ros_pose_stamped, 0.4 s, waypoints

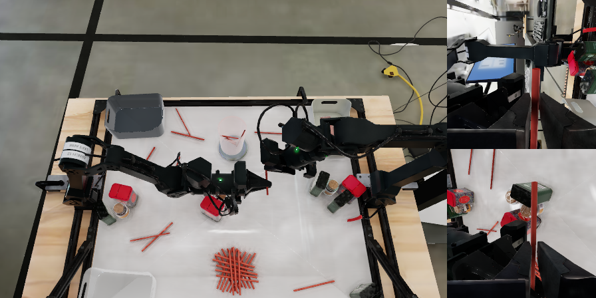R 22 -103 228, 1 61 -79, 0 -79 -61, 4. L -20 -96 221, -1 -100 -3, 0 3 -100, 6. Camera -305 13 1049, 42 0 -91, 0 -100 -1
right_pose: {position: {x: 0.0221, y: -0.1031, z: 0.2283}, orientation: {x: -0.946, y: 0.003, z: -0.004, w: 0.324}}
right_gripper: {position: 0.0036}
left_pose: {position: {x: -0.0204, y: -0.0960, z: 0.2206}, orientation: {x: -0.001, y: -0.718, z: 0.696, w: 0.005}}
left_gripper: {position: 0.0060}

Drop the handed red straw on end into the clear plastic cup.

right_pose: {position: {x: 0.0228, y: -0.1104, z: 0.2356}, orientation: {x: -0.946, y: 0.000, z: -0.004, w: 0.324}}
right_gripper: {position: 0.0262}
left_pose: {position: {x: -0.0199, y: -0.0959, z: 0.2199}, orientation: {x: 0.001, y: -0.719, z: 0.695, w: 0.006}}
left_gripper: {position: 0.0000}
